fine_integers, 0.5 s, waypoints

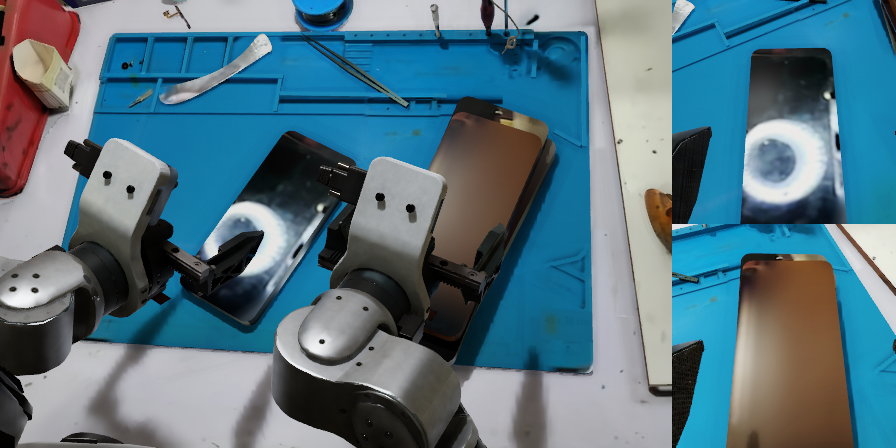R 252 -156 112, 77 -33 -54, -38 -92 0, 82. L 256 13 117, 67 -41 -63, -51 -86 1, 82. Camera -1 -207 707, 38 19 -91, 6 -98 -18
25175,-15620,11244,25530,-5081,13884,8175,25649,1309,11672,25405,-6982,12160,8183

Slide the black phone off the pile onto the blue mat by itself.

25169,-15505,11196,25612,-5065,13810,8220,25553,1537,11621,25473,-6944,12167,8220
